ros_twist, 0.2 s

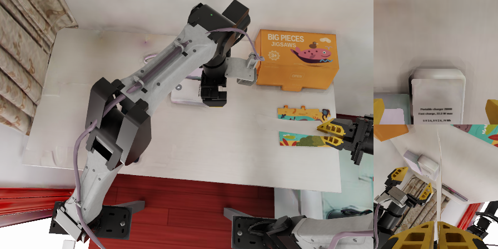R 259 -317 143, 34 79 -51, -84 0 -55, 2. L 386 -73 78, -3 -21 -98, -100 2 2, 93. Camera 97 -7 698, 26 2 -97, 8 -100 0

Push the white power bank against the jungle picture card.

right_twist: {linear: {x: 0.000, y: 0.000, z: 0.000}, angular: {x: 0.00, y: 0.00, z: 0.00}}
right_gripper: {position: 0.001}
left_twist: {linear: {x: -0.011, y: 0.009, z: -0.059}, angular: {x: -0.02, y: 0.02, z: -0.04}}
left_gripper: {position: 0.094}
